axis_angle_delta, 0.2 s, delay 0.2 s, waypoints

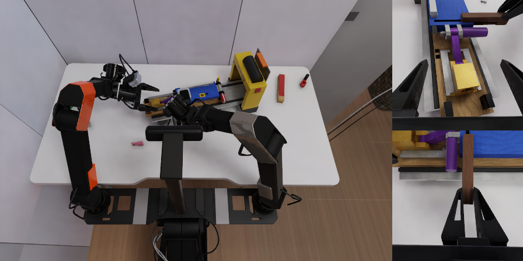R 296 -13 120, 66 16 -73, 23 -97 0, 14. L 369 104 107, 0 -94 -34, -99 -5 13, 96. Camera -178 -37 896, 46 -2 -89, -1 -100 2

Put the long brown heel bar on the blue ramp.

right position: 2.1 0.6 -0.1; rotation: 0.36 -0.85 0.38 0.5; gripper: 0.0
left position: 0.0 0.0 0.0; rotation: 0.04 0.98 0.21 0.2; gripper: 9.7
